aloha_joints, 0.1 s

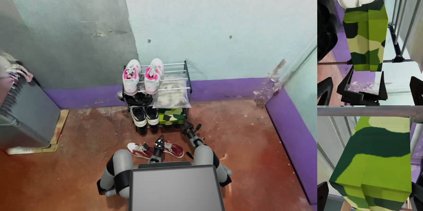R joints 12 37 -17 -85 106 14 -49, 464 -179 266, 86 45 23, 21 10 -97, 89. L joints 8 40 -68 -106 110 -45 -35, 340 -13 275, 94 -35 2, -2 -1 100, 88. Camera -129 15 1448, 54 -1 -84, -6 -100 -2
[0.141, 0.690, -1.180, -1.856, 1.917, -0.781, -0.606, 0.98, 0.209, 0.650, -0.302, -1.492, 1.852, 0.251, -0.861, 0.99]

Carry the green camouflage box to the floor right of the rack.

[0.141, 0.690, -1.180, -1.856, 1.917, -0.781, -0.606, 1.00, 0.198, 0.669, -0.310, -1.540, 1.870, 0.235, -0.750, 1.00]
